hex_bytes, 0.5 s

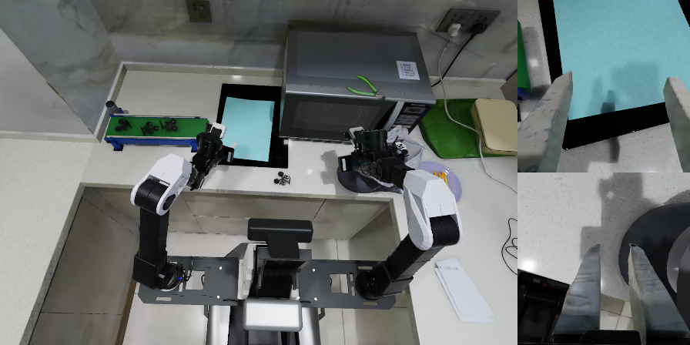R 311 816 478, -13 80 59, 98 1 21, 23. L -103 845 555, 30 51 81, 94 0 -35, 65. Camera 970, 2 89 46, 100 -2 0

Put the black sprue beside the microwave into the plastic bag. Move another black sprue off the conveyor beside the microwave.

7285A38C48E17FA6F6C2F8404747C196880671B5BA
